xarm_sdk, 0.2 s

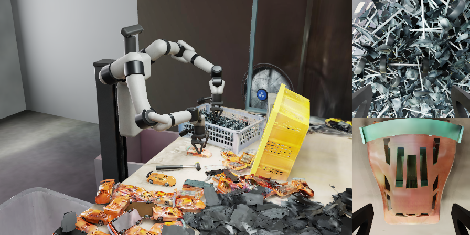R 343 68 35, 13 0 -99, 1 100 0, 78. L 365 290 148, 0 2 -100, -31 95 2, 80. Camera 806 -1664 864, -31 89 -34, 94 33 0
right.set_servo_cartesian([343.5, 68.1, 35.0, 179.8, 7.5, 179.1])
right.set_gripper_position(736)
left.set_servo_cartesian([365.0, 290.0, 147.6, 178.9, 0.4, -162.2])
left.set_gripper_position(754)

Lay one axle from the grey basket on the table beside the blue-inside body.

right.set_servo_cartesian([352.0, 58.6, 66.0, 180.1, 7.8, 181.5])
right.set_gripper_position(661)
left.set_servo_cartesian([368.1, 285.9, 142.4, 180.0, 0.2, -162.6])
left.set_gripper_position(753)
